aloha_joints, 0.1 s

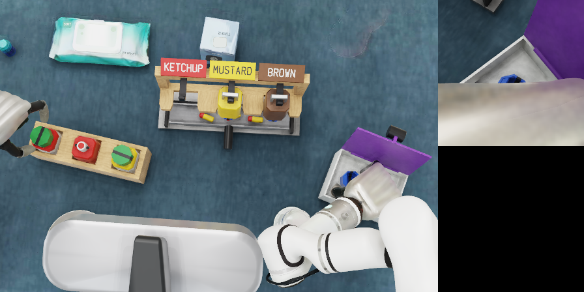R joints 71 -109 18 -88 37 109 -20, 347 -236 50, 41 29 -87, 54 -84 -3, 49, tips -20 90 127, -34 135 146, -32 81 87, -42 81 67, -56 83 55. L joints -44 -59 20 -76 89 57 -27, 392 372 143, -12 -38 -92, 95 -32 0, 47, tips -3 90 126, 12 135 147, 18 80 84, 35 78 77, 50 82 63. Camera 205 21 1124, 18 1 -98, 5 -100 0
[-0.761, -1.029, 0.344, -1.326, 1.553, 0.990, -0.471, 0.46, -0.003, 0.090, 0.126, 0.012, 0.135, 0.147, 0.018, 0.080, 0.084, 0.035, 0.078, 0.077, 0.050, 0.082, 0.063, 1.233, -1.907, 0.320, -1.534, 0.644, 1.899, -0.345, 0.48, -0.020, 0.090, 0.127, -0.034, 0.135, 0.146, -0.032, 0.081, 0.087, -0.042, 0.081, 0.067, -0.056, 0.083, 0.055]

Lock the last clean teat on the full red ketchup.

[-0.761, -1.029, 0.344, -1.326, 1.553, 0.990, -0.471, 0.52, -0.003, 0.090, 0.125, 0.012, 0.135, 0.147, 0.018, 0.080, 0.084, 0.035, 0.078, 0.077, 0.050, 0.082, 0.063, 1.231, -1.914, 0.317, -1.527, 0.641, 1.897, -0.343, 0.02, -0.019, 0.093, 0.122, -0.034, 0.129, 0.145, -0.032, 0.081, 0.087, -0.042, 0.081, 0.067, -0.056, 0.083, 0.055]
